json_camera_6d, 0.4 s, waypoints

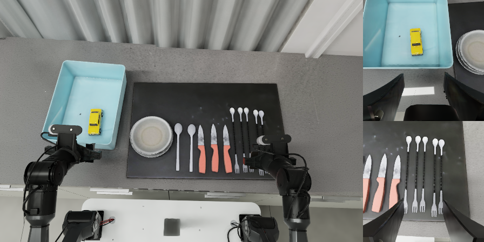R 262 111 819, -4 -14 99, 100 1 4, 59. L -305 77 776, 1 -19 98, 100 9 1, 59. Camera 921, 3 -38 -93
{"right": {"position": [0.262, 0.111, 0.819], "rotation": [0.015, -0.990, -0.139, 0.999, 0.009, 0.042], "gripper": 0.059}, "left": {"position": [-0.305, 0.077, 0.776], "rotation": [0.090, -0.978, -0.187, 0.996, 0.090, 0.010], "gripper": 0.059}}

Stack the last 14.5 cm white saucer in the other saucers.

{"done": true}
